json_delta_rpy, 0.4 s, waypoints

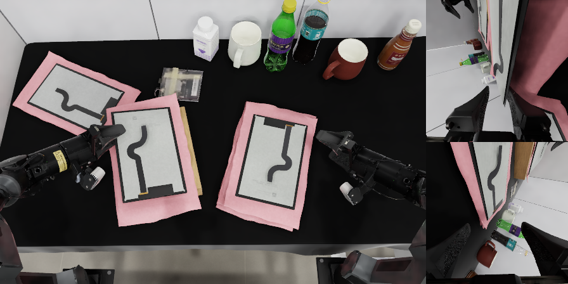R 286 -278 91, 63 62 -47, 15 50 85, 100. L 324 214 119, 54 -73 -43, -8 46 -89, 36. Camera -11 -3 857, 39 0 -92, -4 -100 -1

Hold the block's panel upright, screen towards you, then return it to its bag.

{"right": {"position": {"x": 0.1, "y": -0.2, "z": 0.0}, "rotation": {"roll": 0.0, "pitch": 0.0, "yaw": -0.1}}, "left": {"position": {"x": -6.4, "y": 6.2, "z": -14.6}, "rotation": {"roll": 2.8, "pitch": 1.8, "yaw": -0.3}, "grip": 0.50}}
